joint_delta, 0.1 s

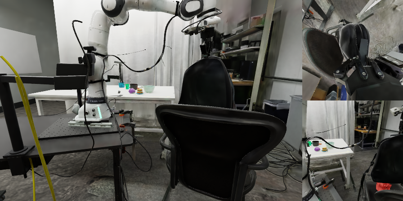R joints -14 12 -4 -90 13 110 32, 653 -154 378, 19 15 -97, 78 58 24, 27. Camera 159 -926 330, 19 95 -24, 98 -20 0

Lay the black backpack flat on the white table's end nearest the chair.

R501503501497500504499473
